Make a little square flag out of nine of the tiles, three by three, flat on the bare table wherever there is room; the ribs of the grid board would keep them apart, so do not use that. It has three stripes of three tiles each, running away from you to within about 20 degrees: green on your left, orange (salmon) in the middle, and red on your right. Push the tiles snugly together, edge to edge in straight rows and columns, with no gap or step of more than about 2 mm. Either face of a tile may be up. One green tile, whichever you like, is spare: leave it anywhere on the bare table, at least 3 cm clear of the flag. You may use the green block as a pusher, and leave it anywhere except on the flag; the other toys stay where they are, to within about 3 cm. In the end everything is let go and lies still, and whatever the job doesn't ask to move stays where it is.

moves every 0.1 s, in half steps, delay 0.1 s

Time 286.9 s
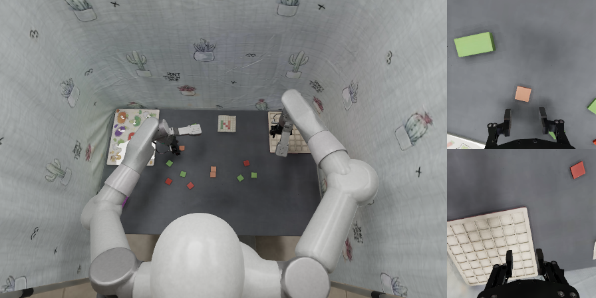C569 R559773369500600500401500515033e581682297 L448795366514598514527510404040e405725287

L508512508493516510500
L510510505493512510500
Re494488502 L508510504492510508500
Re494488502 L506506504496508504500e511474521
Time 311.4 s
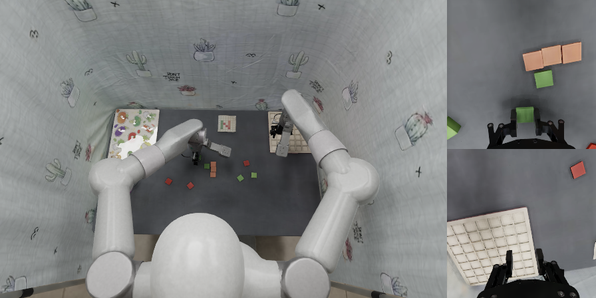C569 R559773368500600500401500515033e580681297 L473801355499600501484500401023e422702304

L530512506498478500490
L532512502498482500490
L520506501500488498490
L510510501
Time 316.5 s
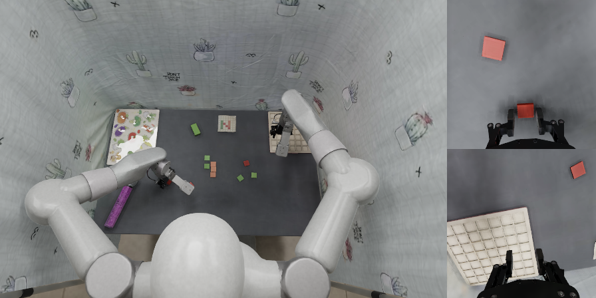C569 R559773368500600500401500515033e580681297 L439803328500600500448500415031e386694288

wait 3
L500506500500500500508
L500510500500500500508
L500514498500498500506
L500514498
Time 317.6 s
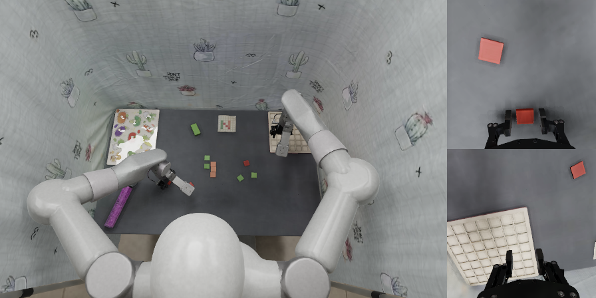C569 R559773368500600500401500515033e580681297 L439806328500600500448500414038e386695288

hold
L500504500
L500506498
L500504498
L500504498
L500504498
L500504498
L500504498
L500504498
L500504498
L500504498
L500504498500500500476
L500504498500500500476
L500504500500500500484
L500502500500500500492
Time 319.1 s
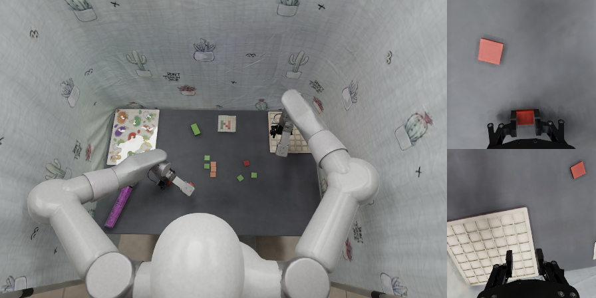C569 R559773368500600500401500515033e580681297 L439806327500600500448500414023e387696288

L500502500500498500492
L500502500500498500492
L500490500
L500476500
L529472508500494500490
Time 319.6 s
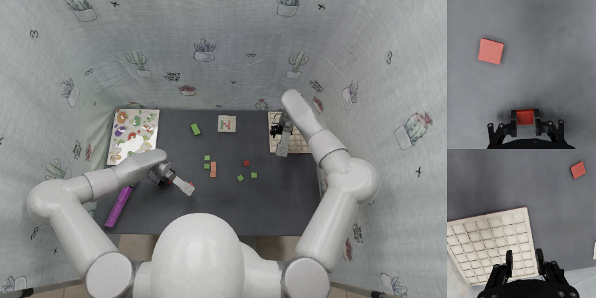C569 R559773368500600500401500515033e580681297 L439805327500600500449500414023e387695289

L555478521500488500490
L574480524500486500490
L545488515500490500490
L547492513500492498490
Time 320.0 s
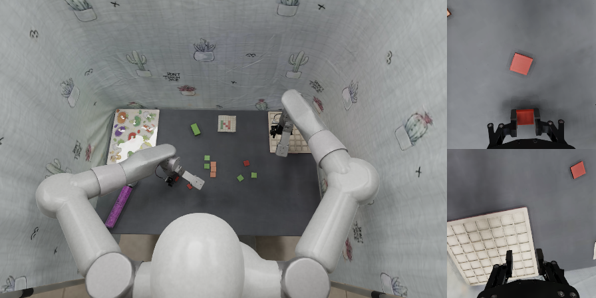C569 R559773368500600500401500515033e580681297 L449801331500600500456500410023e392696293

L555494517500486500490
L573490520500486500490
L571494520500484500490
L571496522500484498490e555526521
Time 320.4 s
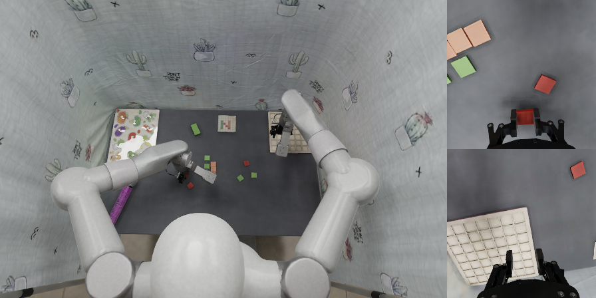C569 R559773368500600500401500515033e580681297 L460799334499600500465500406023e400698297

L569498520500486498490
L569500520500484500490
L571502520500482500490
L567502518498484498490
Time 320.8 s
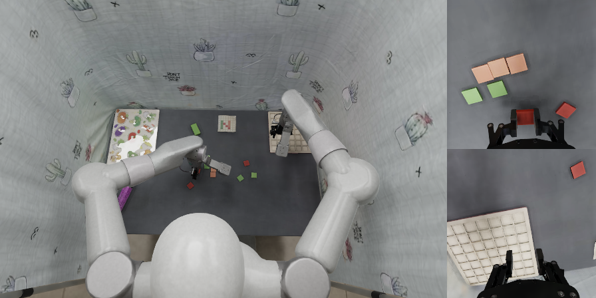C569 R559773368500600500401500515033e580681297 L473799339499600501476500403023e412702301

L567506518498484498490
L569508520500482500490
L565506514500486500490
L555508515500486498490
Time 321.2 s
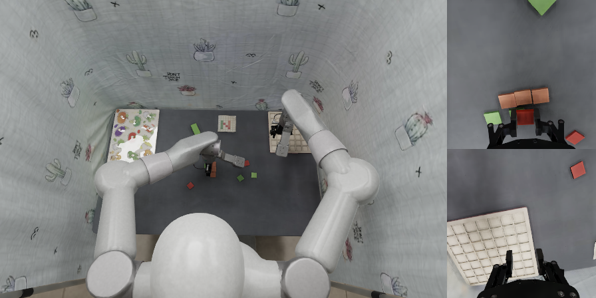C569 R559773368500600500401500515033e580681297 L487801343499600500488500401023e425706303

L547510513500486500490
L541510510500488500490
L537508508500492498490
L524506507500494498490
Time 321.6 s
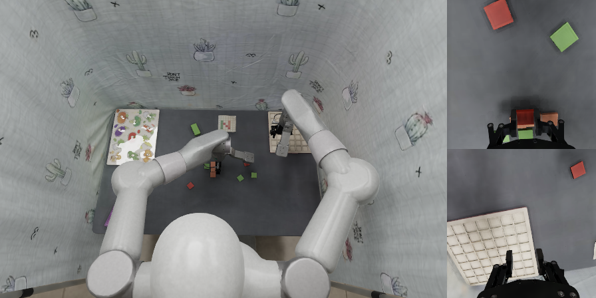C569 R559773368500600500401500515033e580681297 L496803345499600501496501400023e436708303

L514510501
L504514500
L500514500
L502508500
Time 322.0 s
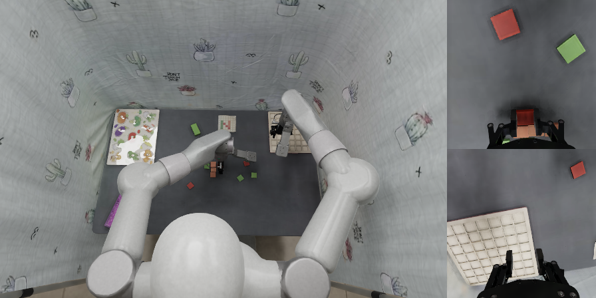C569 R559773368500600500401500515033e580681297 L498805346500600501498501400023e439710302

L498504498
L492502498
L486500501
L488500501
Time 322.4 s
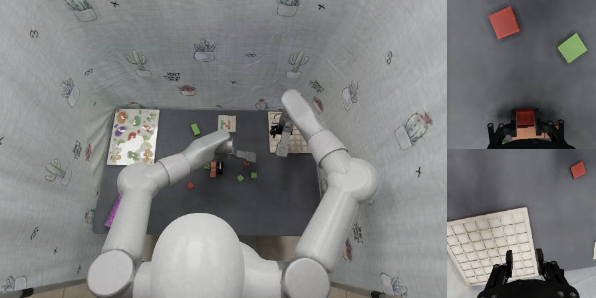C569 R559773368500600500401500515033e580681297 L497806346500600500498500400023e439710302

L494498500
hold
hold
hold
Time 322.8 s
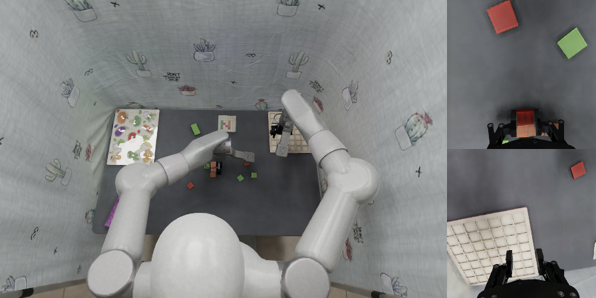C569 R559773368500600500401500515033e580681297 L496806346500600500498500400023e437710302

L500498506
L503500510
L504500506
hold
hold
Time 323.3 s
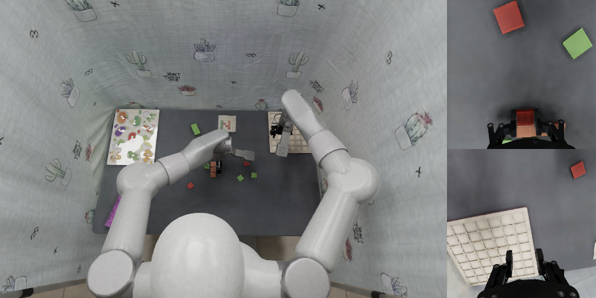C569 R559773368500600500401500515033e580681297 L496806347500600501498501400023e438710302

hold
L498500494
L497500490
L496500494
hold
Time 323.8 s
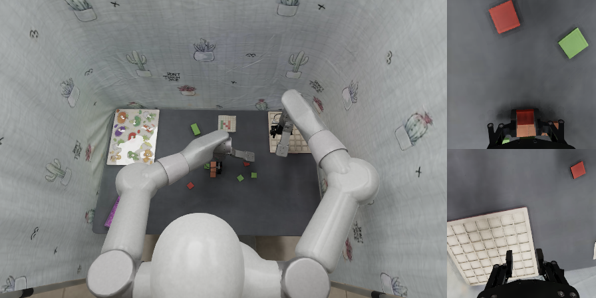C569 R559773368500600500401500515033e580681297 L496805346500600500498500400023e438710302

hold
hold
hold
R500500500500500500506 L500500500500498500514
R500500500500500500506 L502500500498498500508
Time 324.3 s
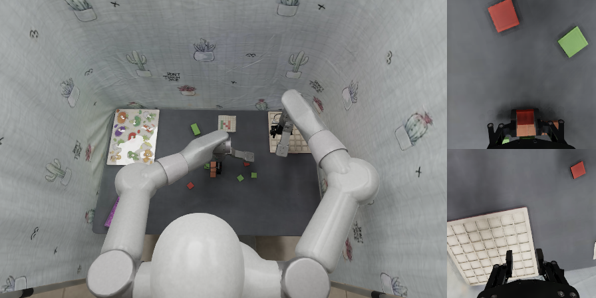C569 R559773368500600500401500515034e580681297 L496805346500600501498501400024e437710302

hold
hold
hold
hold
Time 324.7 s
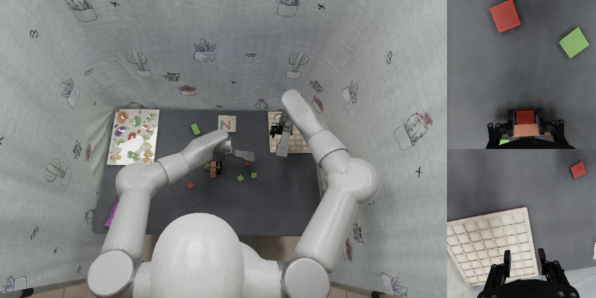C569 R559773368500600500401500515039e580681297 L496805346500600500499500400031e437710302

L500484500
L500470500
R475504489500506500500 L475462511502512500500
R451506477500510500500 L449462519502522500500
R440506469498510500500 L432462528502522502500
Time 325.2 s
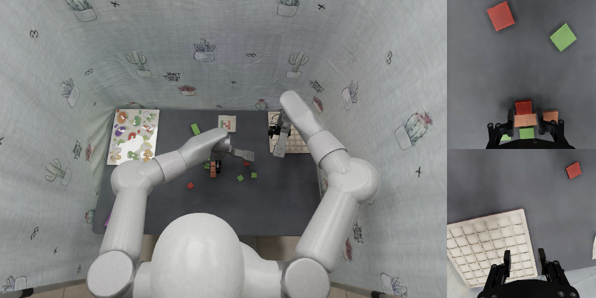C569 R556773367500600501402500518039e580680297 L494800346501600500493500400031e434707304

R463504480500506500500 L455474519500514502500
R461508480500506500500 L455476519500516502500
R448510473500512500500 L445472519500524500500
R438512468500512500500 L433468526502524500500
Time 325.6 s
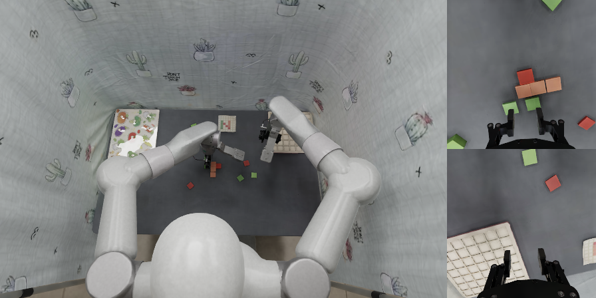C569 R546775362500600500403500525039e580679297 L484794350500600499478499402031e426701305

R436514468500510500500 L435470524502524502500
R434514468500510500500 L437472522500526502500
R434516468498510500500 L439472524500524500500e468458498
R434518466498510500500 L439474524502524500500e470458498
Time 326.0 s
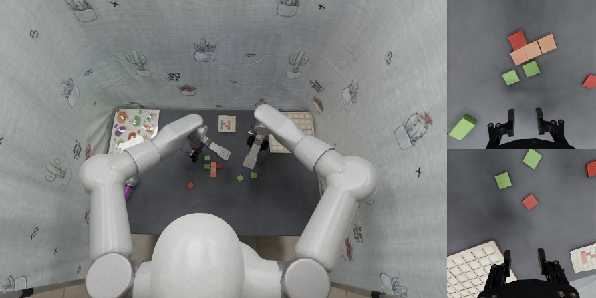C569 R534778357500600501406500534039e578679298 L471788354500600499460500408031e417694305

R434518466498510500500e471496514 L437474526502526502500
R434520464498510500500e469494514 L439476522502524502500
R436518470500510498500 L441476521502522502500
R436518468500510500500 L443478519500524502500
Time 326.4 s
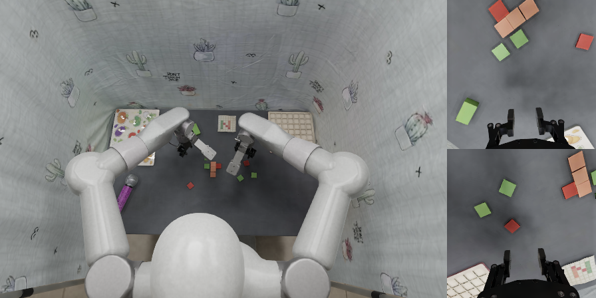C569 R521781350501600500410500543039e573680300 L460783358500600500443500418031e411688304

R436520466500510500500 L445480521500524500500
R434522464498510500500 L445482521500524500500e488470497
R432524464498510502500 L445484521500524502500e492468496
R434524464498510502500 L445480523502524502500
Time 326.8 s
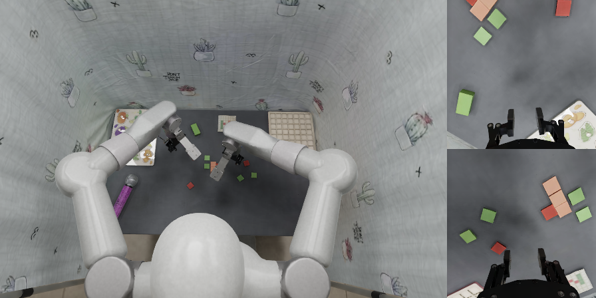C569 R508785344501600501414500550039e566682303 L450780362501600499429500430031e408684303

R434524464498510500500e455510511 L451484521502524500500
R432524464500510500500e451512511 L449486519502524500500
R436524468500510500500 L453486517500524502500
R436526464498512500500 L455488517500522502500
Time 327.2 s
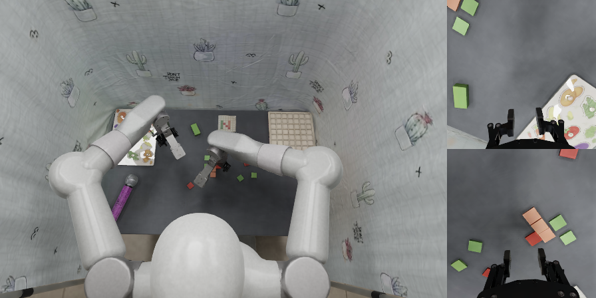C569 R495789338500600501418500558039e558685305 L440777365500600500416500445031e406681302

R434528466498512500500 L459488516502524500500
R434528464498510500500 L457490517502524500500e500484498
R434528466500512500500 L459490516500522500500e502486500
R434528466500512502500 L463490514500524502500
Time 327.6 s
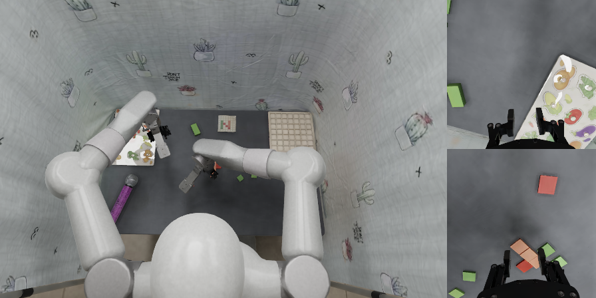C569 R482794332501600501424500565039e548690306 L432775368501600500408501461031e405680301

R438526466498510502500 L471492512502522502500
R461518476498506500500 L480496507500514500500
R467516480498504500500 L484498507500510500500
R469516484500506500500e480530493 L486500505500512500500
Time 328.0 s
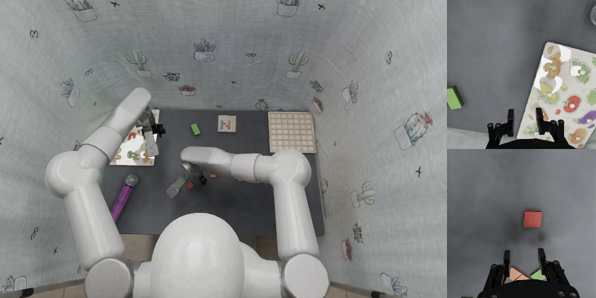C569 R473798327501600500428500570039e540695305 L427773370500600500403500474031e405679301

R469516482500506500500e481532491 L492500502500512500500
R475516481498506502500 L492500504500508500500
R481512487 L496500502500508500500
R485508491498502500500 L496500502500506500500
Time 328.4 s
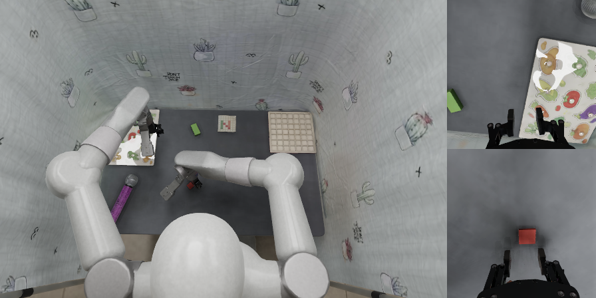C569 R467801325500600501431500572039e537699304 L425773370500600500402500482031e405680301

R488506493 L498500502500504500500
R488506493500504500500 L498500502500504500500
R487508491 L500500502500504498500
R487508491 L498500502500504500500
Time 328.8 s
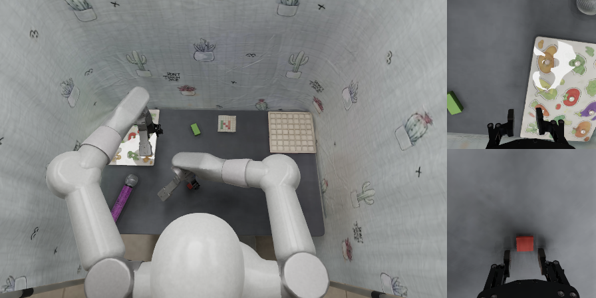C569 R465802324500600501432500573039e534701303 L425773371500600500401500485031e405680301

R490506493 L496500502500504500500
R494504496
Re502512498
Re504512498
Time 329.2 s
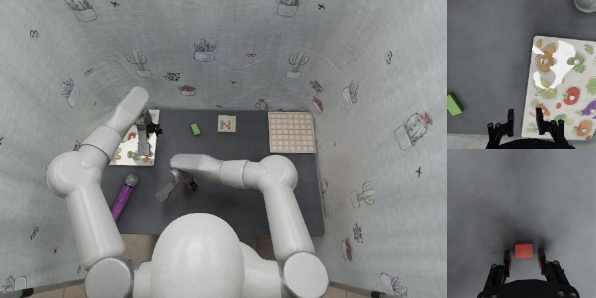C569 R463803323500600501432500573039e533702303 L424773371500600500401500488031e405680302

R502502496
hold
hold
hold
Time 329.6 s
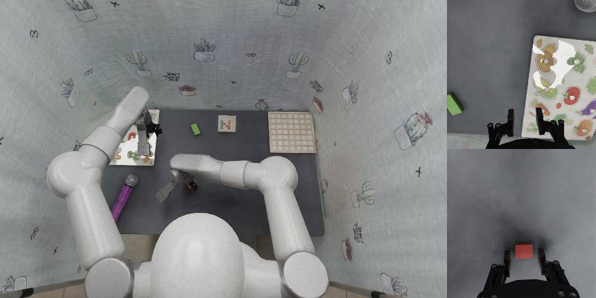C569 R463803322500600500432500574039e533703302 L424773371500600500401500488031e405680302

hold
R500506498
R498510498
R498512500
R498514498
R498512498
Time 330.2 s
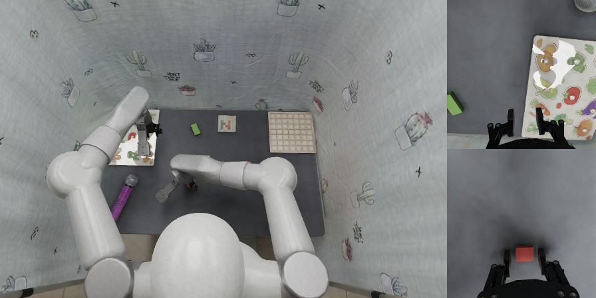C569 R463805322500600500433500574039e533704302 L424773371500600500401500488031e405680302

R498506498
hold
hold
hold
R498502500500500500476
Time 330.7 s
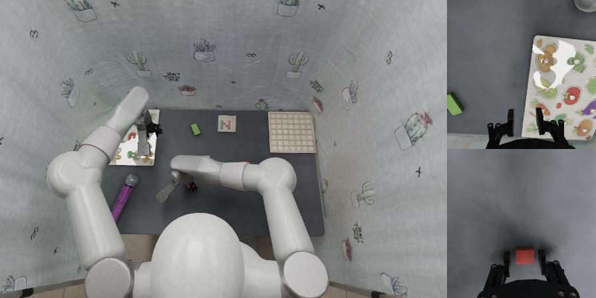C569 R463805322500600500433500574039e533704302 L424773371500600500401500488031e405680302

R500502500500500500476
R500502498500500500484
R500500500500500500493
R500500500500500500493
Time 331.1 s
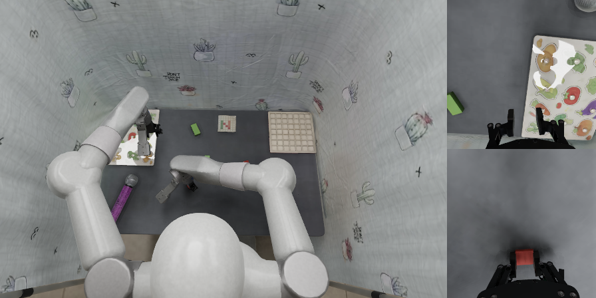C569 R463806322500600500433500574023e533704302 L424773371500600500401500488031e405680302

R500500500500500500493
R500488500
R500474500
R527468514500512500490
R552470527500522500490
R556478531500522500490
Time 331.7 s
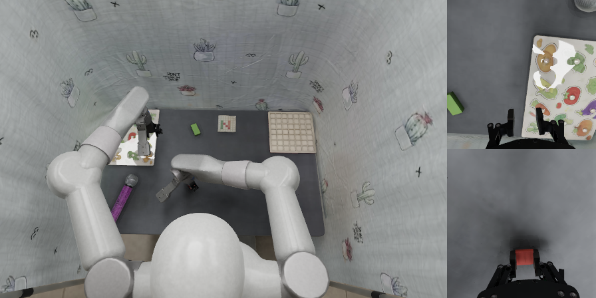C569 R466802322501600500436501577023e536703303 L424773371500600500401500488031e405680302

R556482531502526500490
R562486530502530500490
R547490523500522502490
R547496523500524502490
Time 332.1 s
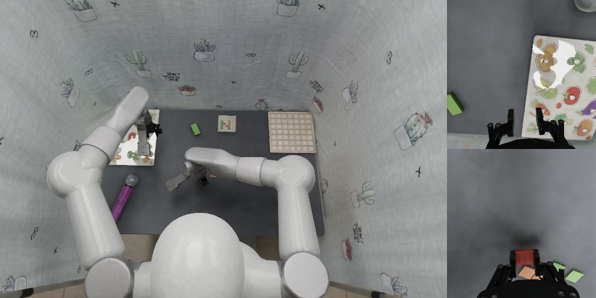C569 R478799328501600500451501587023e547701304 L424773371500600500401500488031e405680302

R556498527500530500490
R541500520500520500490
R533504516500520500490
R535506514500524502490
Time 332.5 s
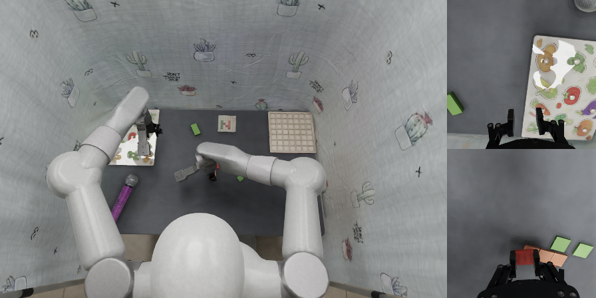C569 R487799332501600500466500594023e554702303 L424773371500600500401500488031e405680302

R535506514500522500490
R529506510498520500490
R523506511500520502490
R525506513500518500490
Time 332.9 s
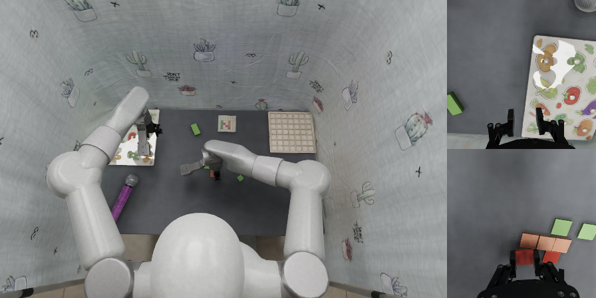C569 R493801334501600500480500598023e558704302 L424773371500600500401500488031e405680302

R518504507498514500490
R510502505500510500490
R510502505500512500490
R508504504500514502490
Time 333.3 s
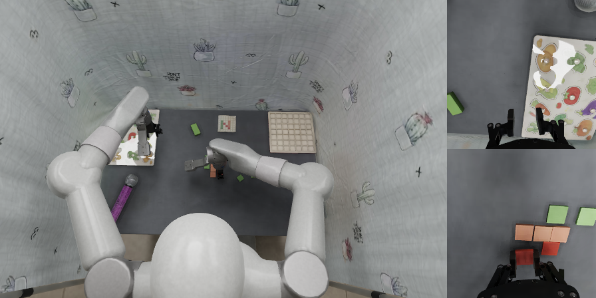C569 R496802336501600500489500599023e561705301 L424773371500600500401500488031e405680302

R510504505500516502490
R510506503500516500490
R508504504500514500490
R504502502500508500490
